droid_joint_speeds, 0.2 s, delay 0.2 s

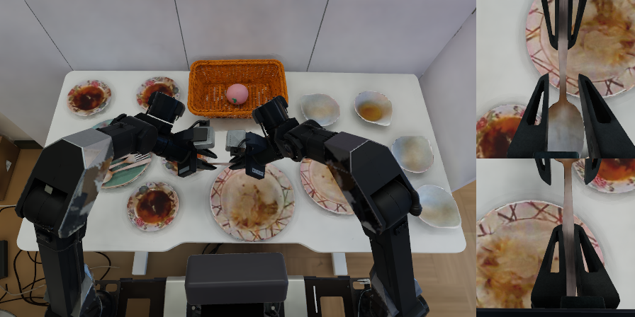R joints 34 129 -83 17 37 -46, 332 6 123, 1 70 -71, 100 -1 0, 11. L joints -25 122 -77 22 -41 56, 332 60 141, 1 -71 -70, -100 0 -1, 27. Camera 2 -2 856, 43 -1 -90, -1 -100 0

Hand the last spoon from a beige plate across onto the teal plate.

[0.00, -0.01, 0.02, 0.01, 0.01, -0.01, 1.00, 0.00, 0.00, 0.03, -0.05, 0.00, 0.01, 1.00]
